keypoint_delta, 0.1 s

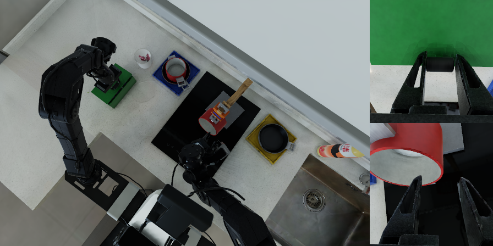R 101 763 63, 43 61 67, 60 36 -72, 39. L -290 798 294, 1 100 0, 59 -1 81, 28. Camera 900, 0 99 17, 100 0 0

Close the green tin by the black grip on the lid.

R500500500497499503503502497 L502508499499499497505500504
